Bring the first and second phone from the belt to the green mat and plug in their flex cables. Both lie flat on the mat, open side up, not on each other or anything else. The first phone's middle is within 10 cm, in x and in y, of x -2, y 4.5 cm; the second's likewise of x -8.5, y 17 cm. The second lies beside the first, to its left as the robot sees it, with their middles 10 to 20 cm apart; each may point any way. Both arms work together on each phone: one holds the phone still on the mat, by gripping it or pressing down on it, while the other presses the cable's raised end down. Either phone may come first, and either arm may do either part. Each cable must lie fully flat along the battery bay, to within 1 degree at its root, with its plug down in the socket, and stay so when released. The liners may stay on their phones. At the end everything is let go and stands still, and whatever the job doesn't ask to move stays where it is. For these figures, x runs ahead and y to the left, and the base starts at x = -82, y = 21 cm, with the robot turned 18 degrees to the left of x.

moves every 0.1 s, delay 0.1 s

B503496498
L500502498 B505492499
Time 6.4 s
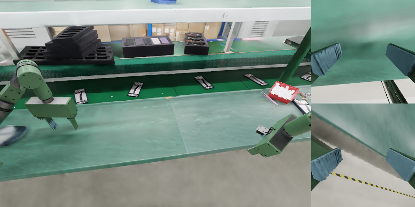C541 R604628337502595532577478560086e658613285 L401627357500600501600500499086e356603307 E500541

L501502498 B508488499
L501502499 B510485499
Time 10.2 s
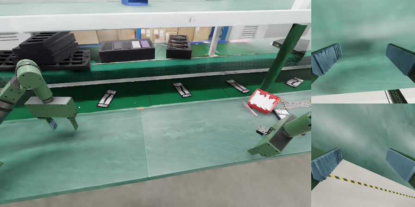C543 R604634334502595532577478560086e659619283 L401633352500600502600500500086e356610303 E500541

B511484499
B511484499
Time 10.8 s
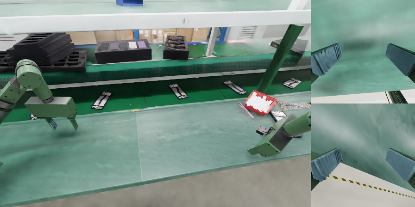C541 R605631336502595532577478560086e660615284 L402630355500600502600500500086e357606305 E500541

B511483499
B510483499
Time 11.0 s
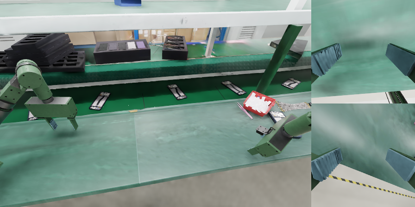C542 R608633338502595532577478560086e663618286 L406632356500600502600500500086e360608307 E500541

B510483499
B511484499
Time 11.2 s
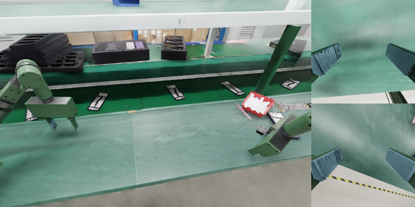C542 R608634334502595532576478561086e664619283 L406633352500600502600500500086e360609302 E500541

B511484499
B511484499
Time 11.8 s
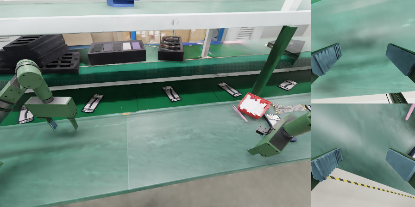C541 R608632335502595532577478560086e663617284 L405631354500600502600500500086e360607305 E500541

B511484499
B511484499
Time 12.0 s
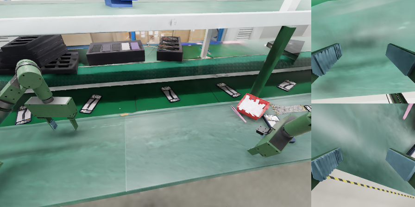C541 R605631336502595532578478559086e659615283 L403630357500600502600500498086e357606308 E500541

B510484498
B508488499
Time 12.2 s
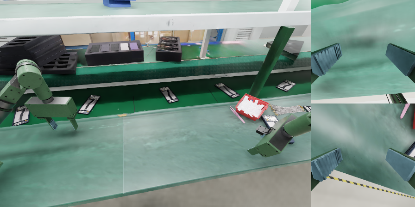C541 R604626339502595532577478560086e659611287 L402625359500600502600500499086e356602310 E500541

B505492499
B503496499
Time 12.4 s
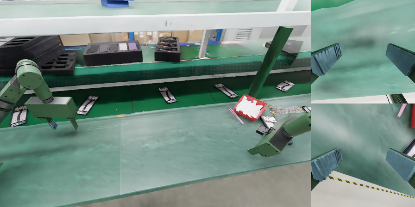C541 R599629337502595532577478560086e653614285 L396628357500600502600500499086e350605308 E500541

hold
hold
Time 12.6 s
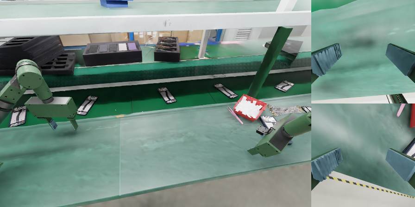C542 R599629336502595532577478559086e653614283 L397628357500600502600500499086e350605308 E500541

hold
L499500506
L499500513501501500500
L499500526503502500500e489478506
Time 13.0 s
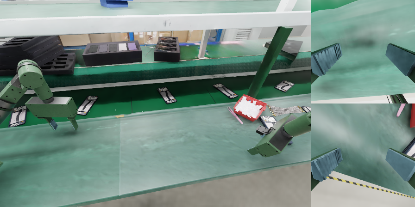C542 R599629336502595532577478559086e653614283 L396629358500600501600500498086e350604308 E500541

L499500536504503500500e489472510
L497498548505503500500
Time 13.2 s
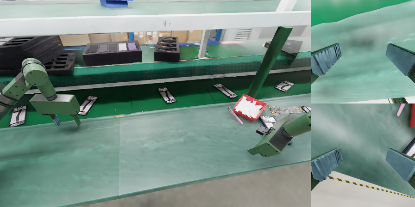C542 R599629336502595532577478559086e653614283 L397629364500600504600500496086e349600310 E500541

L498499557506504500500
L499502558506505500500
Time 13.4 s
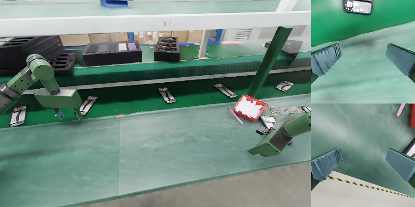C542 R599629336502595532577478559086e653614283 L396629372501600506600500494086e349596312 E500541

L499504556507505499500
L499509547505503499500
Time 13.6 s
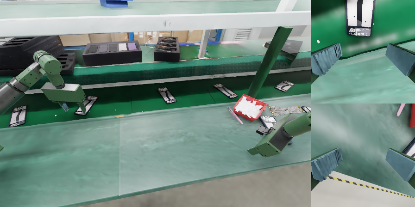C542 R599629336502595532577478559086e653614283 L396630388501599512599500489086e353593316 E500541

L500515538503502500500
L501517526
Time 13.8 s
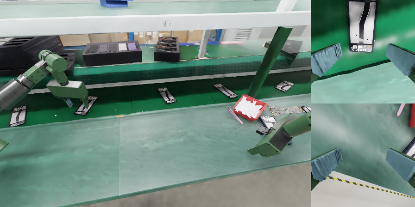C542 R599629336502595532577478559086e653614283 L395633398502599515599500487086e356591319 E500541

L500519517
L500514510
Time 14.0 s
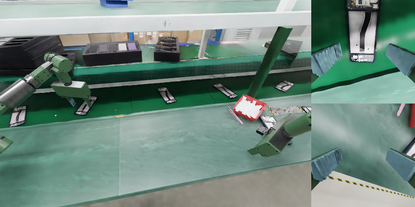C542 R599629336502595532577478559086e653614283 L396636403502599516599500486086e359591320 E500541

L500509505501500500500
L500504502
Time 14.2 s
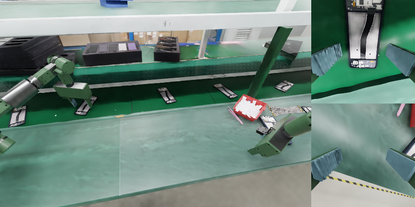C542 R599629336502595532577478559086e653614283 L395639404502599516599500487086e360592321 E500541

hold
hold
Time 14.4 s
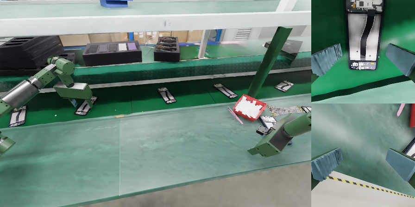C542 R599629336502595532577478559086e653614283 L395639405502598517599500487086e360592321 E500541

hold
L500501500
L500503500
hold
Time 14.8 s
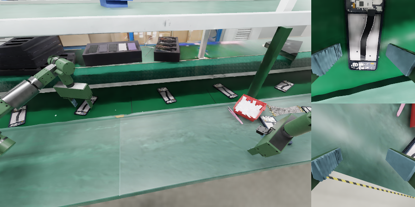C542 R599629336502595532577478559086e653614283 L395640405502598517599500487086e360592321 E500541

L500501500500501500500
L500502500
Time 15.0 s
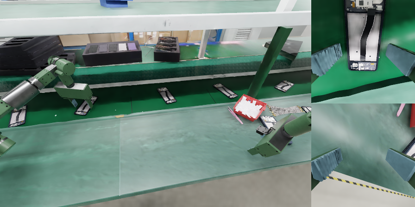C542 R599629336502595532577478559086e653614283 L395640405502598517599500487086e360592320 E500541

hold
hold
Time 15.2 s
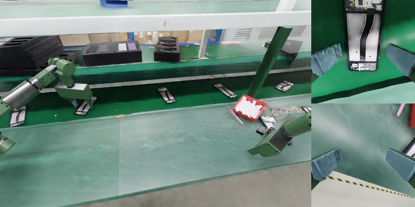C542 R599629336502595532577478559086e653614283 L396640405502598517599500486086e360592320 E500541

L500502500500501500500
hold
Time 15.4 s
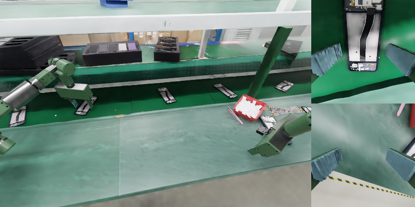C542 R599629336502595532577478559086e653614283 L396640405502598517599500486086e360593320 E500541

L500502500
L499502500
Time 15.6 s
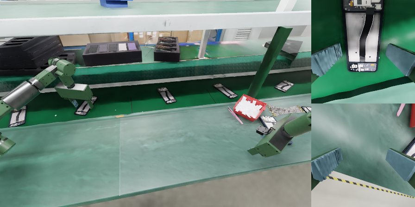C542 R599629336502595532577478559086e653614283 L396641405503598518599500485086e360593320 E500541

hold
L500501500
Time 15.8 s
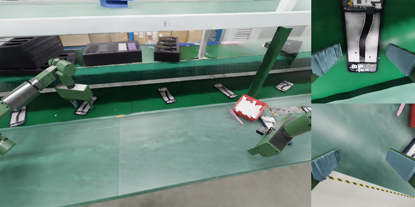C542 R599629336502595532577478559086e653614283 L396641405503598518599500485086e360593320 E500541

L500502500500501500500
hold
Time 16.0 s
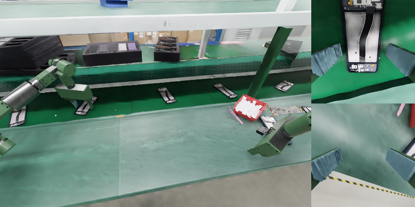C542 R599629336502595532577478559086e653614283 L396641405503598518599500484086e360593320 E500541

L500502500
L500502500
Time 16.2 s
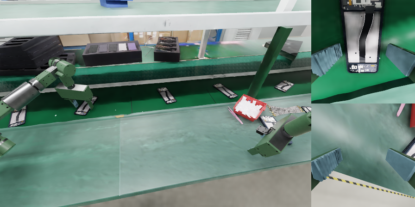C542 R599629336502595532577478559086e653614283 L396642405503598518599500484086e360593320 E500541

hold
L500501500
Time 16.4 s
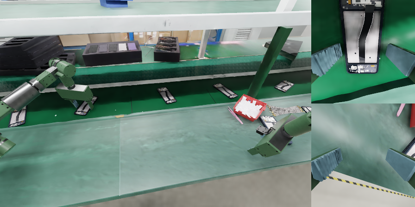C542 R599629336502595532577478559086e653614283 L396642405503598518599500484086e360593320 E500541

L500502500
L500503500
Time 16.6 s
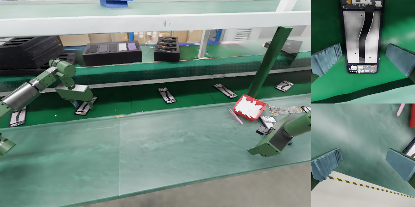C542 R599629336502595532577478559086e653614283 L396642405503598518599500484086e360593320 E500541

L500502500
L500502500
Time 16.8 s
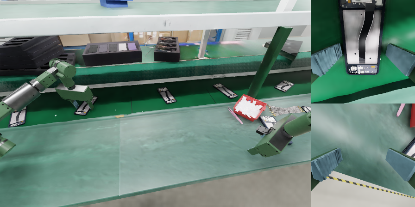C542 R599629336502595532577478559086e653614283 L396643405503598518599500484086e360594320 E500541

L500502500
L500503500
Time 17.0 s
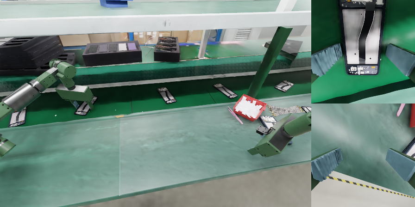C542 R599629336502595532577478559086e653614283 L396643405503598518599500484086e360594320 E500541

L500503500
L500500500
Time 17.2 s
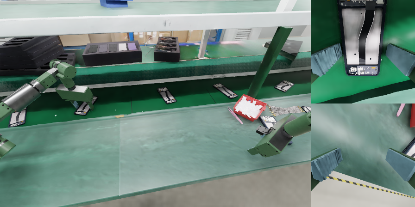C542 R599629336502595532577478559086e653614283 L396644405503598518599500484086e360594320 E500541

L500500500
L500500499
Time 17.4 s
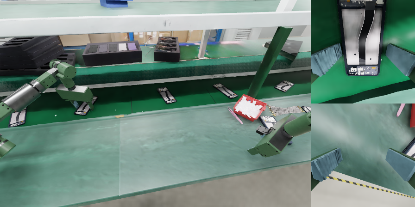C542 R599629336502595532577478559086e653614283 L396644405503598518599500483086e360594320 E500541

L500499499
hold
hold
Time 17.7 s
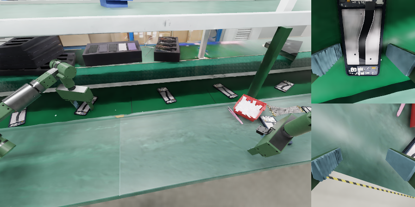C542 R599629336502595532577478559086e653614283 L396644405503598518599500483086e360594320 E500541

R500500500500500500460 L500499500500500500460
R500500500500500500460 L500499500500500500460
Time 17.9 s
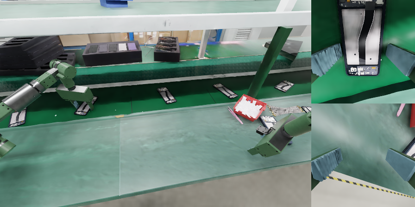C542 R599629336502595532577478559078e653614283 L396644405503598518599500483078e360594320 E500541

R498500501499502501460e507489504 L500499500500500500460
R495500501498504501460e506487508 L500500500500500500460
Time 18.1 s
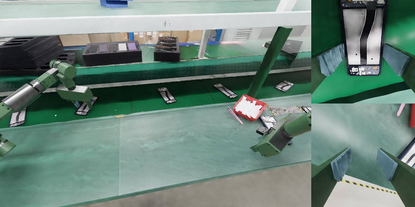C542 R598630335502595532578479559042e654613284 L396644405503598518599500483071e360594320 E500541

R493499503497508501466 L500495500500500500460
R489499504495512503485 L499490500
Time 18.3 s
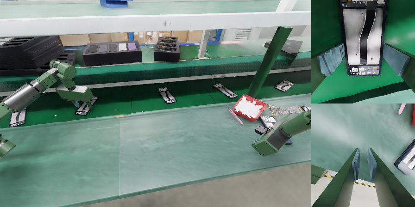C542 R598630336502595531579480557015e655611285 L396644405503598518599500483071e360594320 E500541

R484498505494515504500 L501479499
R481498505493517504500e482492527 L502470499
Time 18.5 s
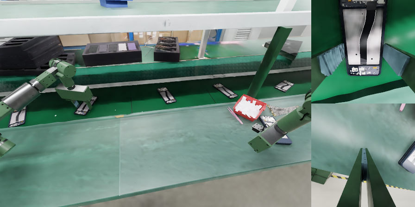C542 R596630336503596527585484550000e651612289 L396643405502598517599501483071e360593320 E500541

R478498506491519505500e483489526 L521475491500504500490
R479497507491519505500 L539482483500509500490
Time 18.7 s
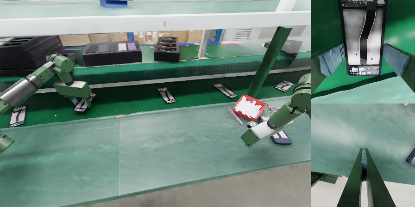C542 R590629338503598519593491535000e645610296 L397635404502599517598501482071e360591321 E500541

R478497506492519504500 L550491478500511500490
R479497506492520504500 L554499475500511500490
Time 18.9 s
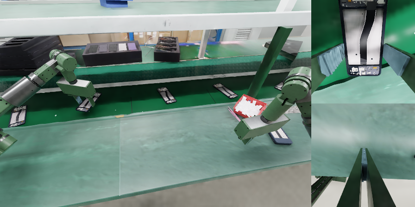C542 R586629339502599512598496521000e641609301 L407631400504598517597501475071e362591322 E500541

R478498506492519505500e485492516 L556500475500512500490
R478498506491519505500 L555501474500512500490e526514505
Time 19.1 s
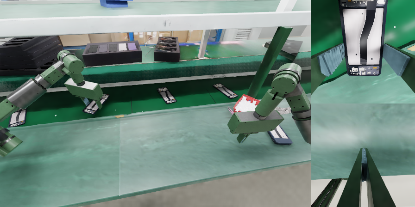C542 R582628340499600506600500505000e636609305 L418631394505598517594501467071e367593323 E500541

R478497507491519505500 L556501474500512499490e529514505
R478498506492520505500 L557501474500512499490
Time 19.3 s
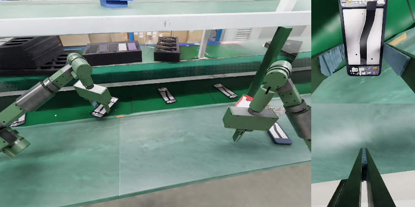C542 R577628342496600499599504489000e633608307 L430631388507598516591501458071e372595324 E500541

R479498506492520505500e489496509 L556500474500512500490
R478497506491519505500e491494509 L556500474500512500490
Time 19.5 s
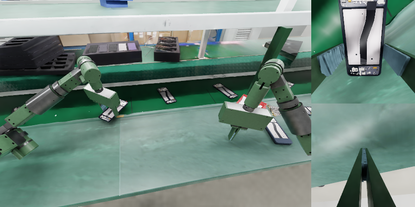C542 R572627343492599494596506473000e629608310 L443631382509598515587500450071e378597325 E500541

R479497506491519505500 L556500475500512500490
R478498506492519505500 L556500475500512500490
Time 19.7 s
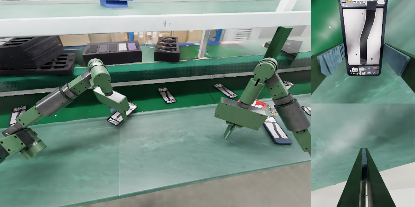C542 R568627345487598489591508458000e627607312 L455632377510598514582500442071e386598327 E500541

R478498506492520505500 L557500474500512500490
R479498506491520505500e493499504 L556500474500512500490e548511498
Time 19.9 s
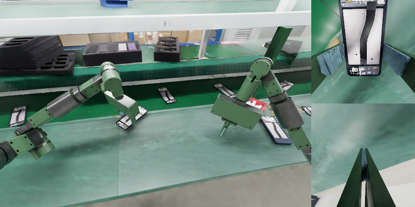C542 R563626346481597485583508444000e624607313 L467632371511599513576500435071e394599327 E500541

R479499505491519505500e496498503 L557500473500512500490e551512495
R480499505492519505500 L557501473500512500490
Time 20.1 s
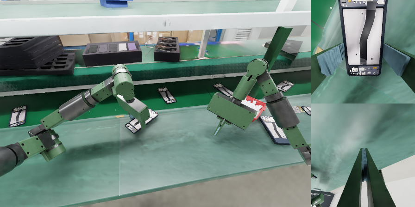C542 R559626347476595482575507434000e622608313 L476631367512598513571501430071e401600327 E500541

R481500504492519505500 L556500474500512500490
R481502502492518504500 L556499474500512499490e548502491
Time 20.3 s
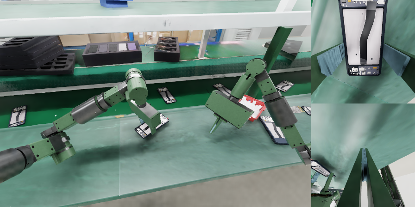C542 R554625349468593481561505421000e620609314 L491632359513599511563501423071e414601326 E500541

R481503500494515504500 L554499475500512499490e548503488
R481504499495511503500e498505497 L553500474500511500490
